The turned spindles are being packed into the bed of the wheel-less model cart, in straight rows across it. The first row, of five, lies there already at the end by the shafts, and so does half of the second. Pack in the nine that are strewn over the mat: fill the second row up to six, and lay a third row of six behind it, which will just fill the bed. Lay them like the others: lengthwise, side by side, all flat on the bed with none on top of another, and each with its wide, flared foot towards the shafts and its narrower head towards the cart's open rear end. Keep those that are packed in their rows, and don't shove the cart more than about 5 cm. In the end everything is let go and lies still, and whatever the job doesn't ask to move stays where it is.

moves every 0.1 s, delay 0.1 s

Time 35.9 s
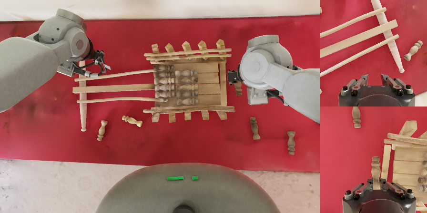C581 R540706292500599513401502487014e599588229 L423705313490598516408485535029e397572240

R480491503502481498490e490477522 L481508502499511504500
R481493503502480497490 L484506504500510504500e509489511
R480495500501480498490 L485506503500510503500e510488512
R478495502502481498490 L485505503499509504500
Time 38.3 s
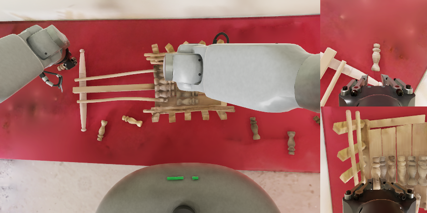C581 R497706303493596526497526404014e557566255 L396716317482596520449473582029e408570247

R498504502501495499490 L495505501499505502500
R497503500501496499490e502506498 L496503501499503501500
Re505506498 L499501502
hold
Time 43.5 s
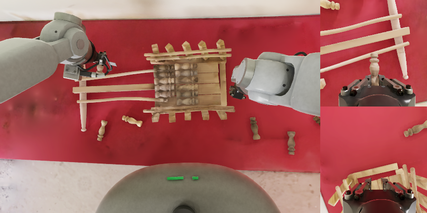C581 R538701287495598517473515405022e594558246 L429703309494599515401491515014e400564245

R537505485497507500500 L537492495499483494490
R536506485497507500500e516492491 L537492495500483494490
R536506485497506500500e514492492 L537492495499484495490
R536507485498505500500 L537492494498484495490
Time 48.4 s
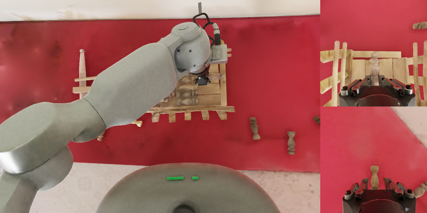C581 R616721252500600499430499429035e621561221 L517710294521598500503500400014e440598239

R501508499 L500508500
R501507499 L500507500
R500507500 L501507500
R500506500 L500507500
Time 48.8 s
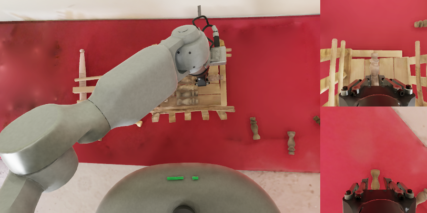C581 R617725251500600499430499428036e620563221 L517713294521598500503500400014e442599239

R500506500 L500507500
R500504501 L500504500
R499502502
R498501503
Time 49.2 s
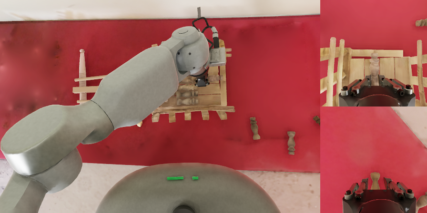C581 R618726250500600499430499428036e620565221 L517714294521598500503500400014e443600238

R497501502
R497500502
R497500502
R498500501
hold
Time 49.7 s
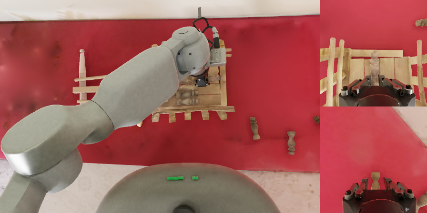C581 R618727251500600499430499428036e619565222 L517714294521598500503500400014e443600238

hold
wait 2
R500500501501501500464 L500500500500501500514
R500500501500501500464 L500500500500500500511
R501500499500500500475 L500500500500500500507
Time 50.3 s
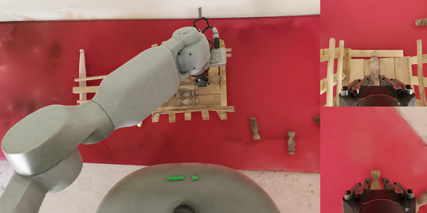C581 R617727251499600500430499429019e619565222 L517715294521598500502500400021e443600238

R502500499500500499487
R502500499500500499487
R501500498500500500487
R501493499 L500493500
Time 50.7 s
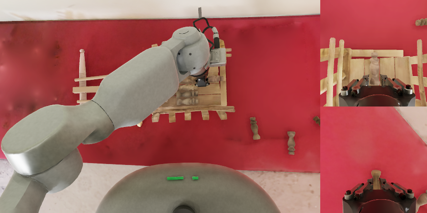C581 R617727251500600500430500429013e620565221 L517715294521598501502500400025e443600238

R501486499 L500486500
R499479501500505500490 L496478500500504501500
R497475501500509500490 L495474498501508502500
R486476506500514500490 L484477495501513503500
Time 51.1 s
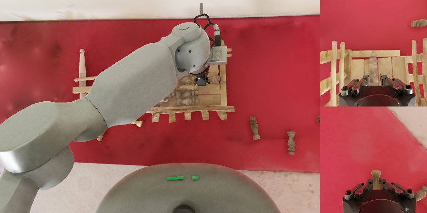C581 R617720251500600499427499432013e622560220 L516708294520598500499500400025e439597240

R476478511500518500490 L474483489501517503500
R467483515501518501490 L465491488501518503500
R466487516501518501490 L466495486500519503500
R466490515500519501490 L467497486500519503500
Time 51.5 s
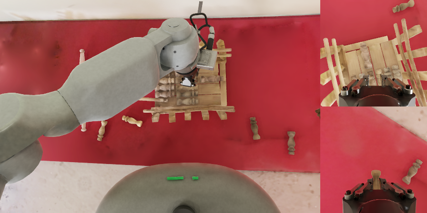C581 R609713255500600499412500453013e625556217 L506702291516599497475501403025e428591243

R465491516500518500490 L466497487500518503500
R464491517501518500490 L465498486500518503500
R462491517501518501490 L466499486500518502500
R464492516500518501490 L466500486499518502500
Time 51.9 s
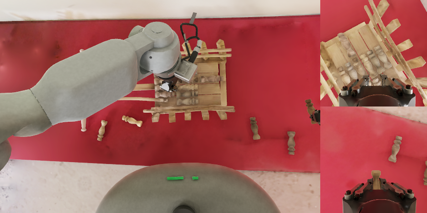C581 R597709261500600500402500480013e623558219 L492701286511599493450500413025e418586243

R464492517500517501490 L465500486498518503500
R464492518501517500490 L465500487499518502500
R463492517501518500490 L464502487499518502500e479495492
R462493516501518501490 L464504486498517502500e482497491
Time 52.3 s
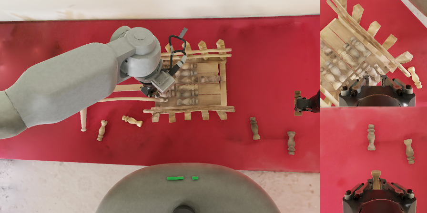C581 R584706267501600499400501508013e620561223 L478701281506599490429497430025e410582242

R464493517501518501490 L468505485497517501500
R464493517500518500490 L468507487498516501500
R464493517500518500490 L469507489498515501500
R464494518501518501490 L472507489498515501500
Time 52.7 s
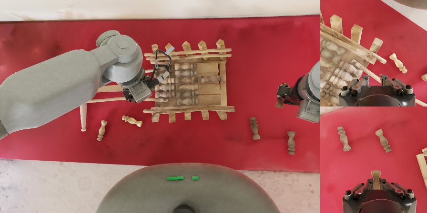C581 R571703274500600499407501536013e615564227 L465704276501599486414494450025e404580240

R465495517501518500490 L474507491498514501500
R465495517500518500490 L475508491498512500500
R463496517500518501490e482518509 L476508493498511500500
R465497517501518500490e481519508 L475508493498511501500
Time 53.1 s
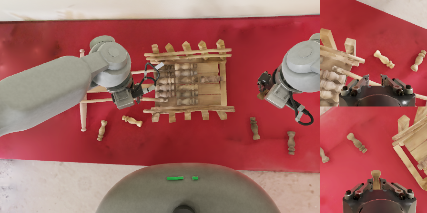C581 R558702280500600499420501560013e608568232 L455707272498598483405492469025e401579239

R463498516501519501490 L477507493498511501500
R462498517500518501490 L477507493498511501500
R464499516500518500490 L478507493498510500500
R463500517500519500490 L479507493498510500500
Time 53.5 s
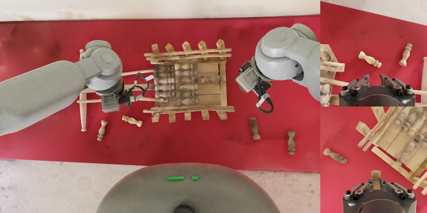C581 R545701287500600500440500580013e600575236 L446710269494598480401491486025e399578238

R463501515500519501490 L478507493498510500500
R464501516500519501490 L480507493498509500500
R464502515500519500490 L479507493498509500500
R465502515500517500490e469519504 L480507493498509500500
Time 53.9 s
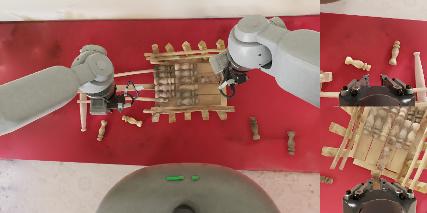C581 R532702293500600500465500594013e589581240 L439712267492597479400492501025e397577237

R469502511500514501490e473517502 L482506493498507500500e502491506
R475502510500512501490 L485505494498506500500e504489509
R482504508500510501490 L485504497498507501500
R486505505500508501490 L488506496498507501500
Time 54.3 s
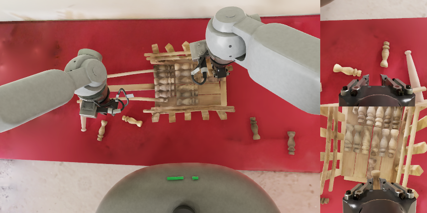C581 R522703298500600500484500599013e580586242 L432715264490597477401492512025e397574239

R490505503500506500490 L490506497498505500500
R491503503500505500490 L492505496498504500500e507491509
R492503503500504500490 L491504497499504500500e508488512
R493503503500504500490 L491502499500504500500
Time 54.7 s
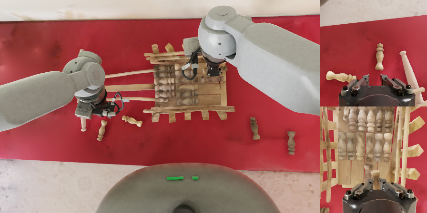C581 R519705299500600500492500600013e575588242 L429717263488596475402493520025e399573241

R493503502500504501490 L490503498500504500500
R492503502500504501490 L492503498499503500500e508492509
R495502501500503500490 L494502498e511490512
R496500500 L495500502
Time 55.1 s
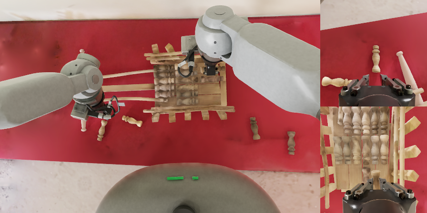C581 R518707300500600500498500600013e573590242 L426718262488596475403494525025e401571243

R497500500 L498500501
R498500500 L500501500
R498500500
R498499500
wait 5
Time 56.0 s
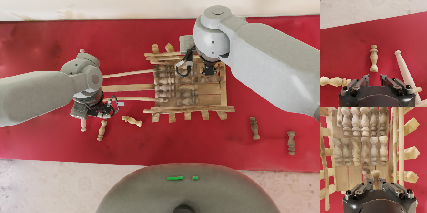C581 R517707300500600500498500600013e572590242 L426718262487596475403493525025e403569244

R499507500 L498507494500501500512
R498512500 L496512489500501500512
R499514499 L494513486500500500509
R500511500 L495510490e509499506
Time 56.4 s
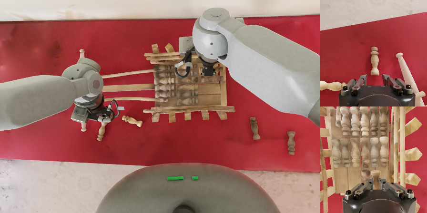C581 R516709300500600500498500600013e570591242 L425721259487596475403494525035e403571244

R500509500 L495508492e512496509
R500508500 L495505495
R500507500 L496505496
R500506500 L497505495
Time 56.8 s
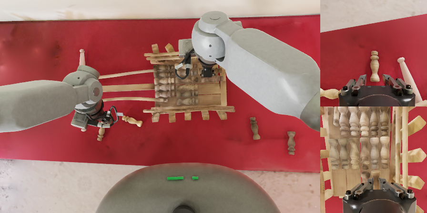C581 R516713300500600500499500600013e568593241 L424724256487596475403494525037e406570246

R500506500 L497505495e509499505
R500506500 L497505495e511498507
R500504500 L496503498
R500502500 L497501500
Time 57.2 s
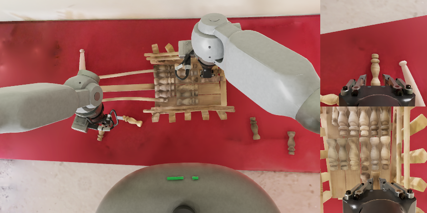C581 R516715300500600500499500600013e566594241 L423726254487596475403494525037e408570247

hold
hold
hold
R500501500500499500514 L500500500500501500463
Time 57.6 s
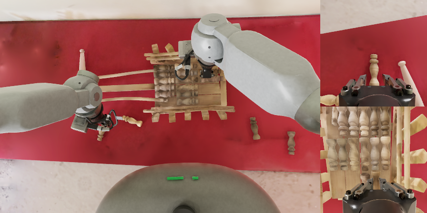C581 R516715300500600500499500600013e566594241 L422727254487596475403493525037e408570247

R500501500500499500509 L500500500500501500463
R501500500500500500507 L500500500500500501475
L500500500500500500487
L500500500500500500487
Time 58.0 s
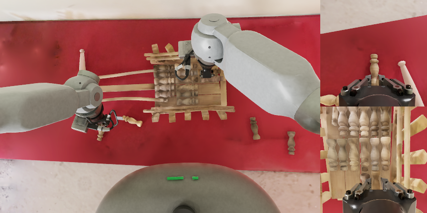C581 R516715300500600500498500600022e566594241 L423727254487596476404493525014e408570247

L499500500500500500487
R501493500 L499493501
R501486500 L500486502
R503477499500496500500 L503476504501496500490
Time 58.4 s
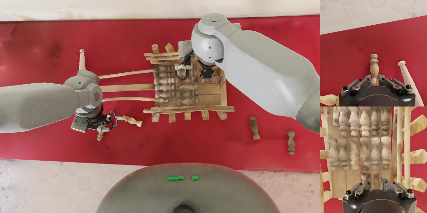C581 R516714300500600500498500600022e568593241 L423725255487596476404493525014e408569247

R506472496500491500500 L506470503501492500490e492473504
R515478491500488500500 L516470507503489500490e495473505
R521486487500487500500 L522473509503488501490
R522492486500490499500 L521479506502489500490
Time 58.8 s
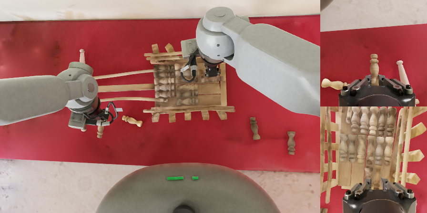C581 R519704298500600500485500599022e577588242 L427714257489597477401492512014e405560249

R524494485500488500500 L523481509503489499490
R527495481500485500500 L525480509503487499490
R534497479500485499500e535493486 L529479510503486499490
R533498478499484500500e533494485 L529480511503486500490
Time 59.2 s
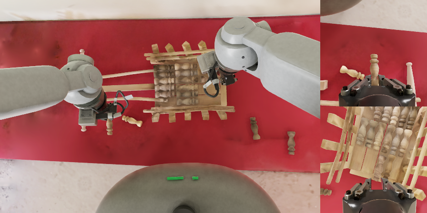C581 R529702292500600501467499594022e589584239 L436706260494598479401492493014e403555249

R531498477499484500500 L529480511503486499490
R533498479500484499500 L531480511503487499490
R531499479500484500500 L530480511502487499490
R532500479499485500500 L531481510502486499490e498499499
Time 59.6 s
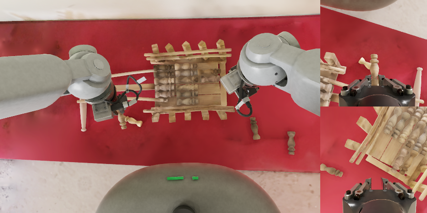C581 R540702283500600501445499584022e601580233 L448698264498598482404493472014e403551249

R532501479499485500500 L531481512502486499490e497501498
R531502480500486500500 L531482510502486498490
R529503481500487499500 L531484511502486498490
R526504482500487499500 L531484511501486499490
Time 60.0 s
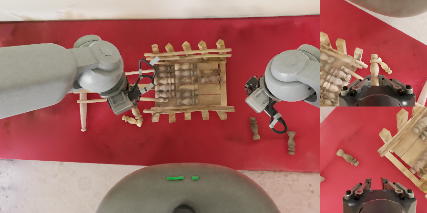C581 R552702275500600500429500570022e610575227 L460691269503599485412496452014e403551249

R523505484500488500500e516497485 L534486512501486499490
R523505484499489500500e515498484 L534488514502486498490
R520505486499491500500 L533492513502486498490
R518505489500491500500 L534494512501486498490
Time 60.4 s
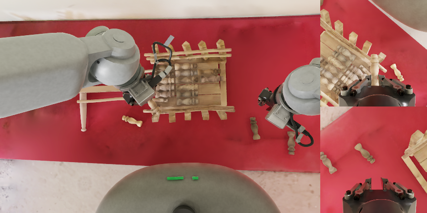C581 R561704268500600500418500557022e616574222 L473686273508599488424498434014e407552251

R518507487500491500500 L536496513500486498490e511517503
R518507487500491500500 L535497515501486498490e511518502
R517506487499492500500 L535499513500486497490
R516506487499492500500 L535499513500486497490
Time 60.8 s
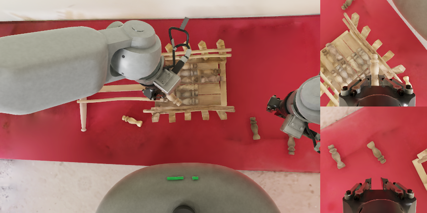C581 R567707264500600501411499545022e619572218 L487684278512599491440500420014e412558252

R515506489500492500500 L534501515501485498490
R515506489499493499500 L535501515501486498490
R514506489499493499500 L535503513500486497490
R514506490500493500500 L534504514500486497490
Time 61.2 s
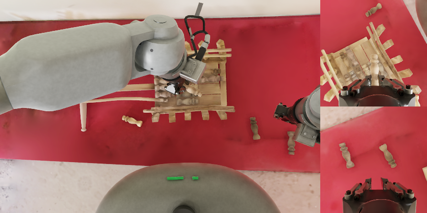C581 R572709260500600500406500535022e621570216 L502685282517598494458502409014e419564253

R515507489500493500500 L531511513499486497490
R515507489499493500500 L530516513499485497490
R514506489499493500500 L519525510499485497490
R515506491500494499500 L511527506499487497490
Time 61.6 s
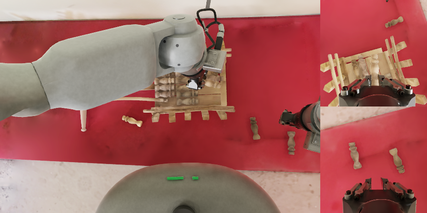C581 R577711256499600500403499525022e623569214 L514690287522597497477502403014e427572253

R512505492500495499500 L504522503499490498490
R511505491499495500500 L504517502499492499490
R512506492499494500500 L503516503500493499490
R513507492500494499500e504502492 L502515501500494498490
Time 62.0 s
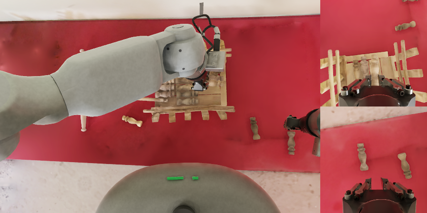C581 R581713253499600500401499516022e624569212 L516698288525597499491501400014e429580250

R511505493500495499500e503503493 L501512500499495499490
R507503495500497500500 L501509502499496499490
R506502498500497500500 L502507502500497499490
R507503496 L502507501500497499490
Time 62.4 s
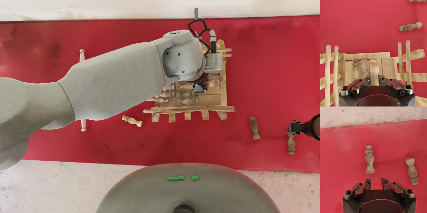C581 R585715251500600501400500509022e625569210 L516703288526597500498501400014e430584248

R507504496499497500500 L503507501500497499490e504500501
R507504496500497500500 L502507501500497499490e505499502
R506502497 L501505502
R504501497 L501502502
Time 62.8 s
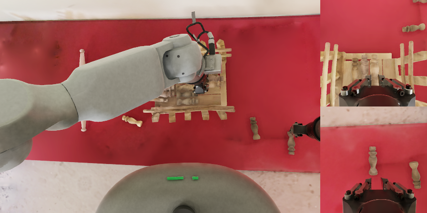C581 R587717250499600500400499506022e626569210 L517706288527596501502500400014e431585248

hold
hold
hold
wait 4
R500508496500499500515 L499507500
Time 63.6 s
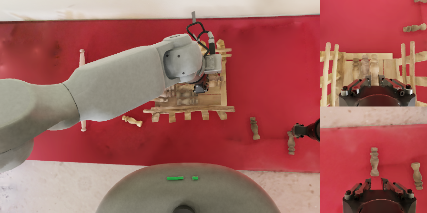C581 R587717249500600500400500506022e626569209 L517706288527596501502500400014e432585248

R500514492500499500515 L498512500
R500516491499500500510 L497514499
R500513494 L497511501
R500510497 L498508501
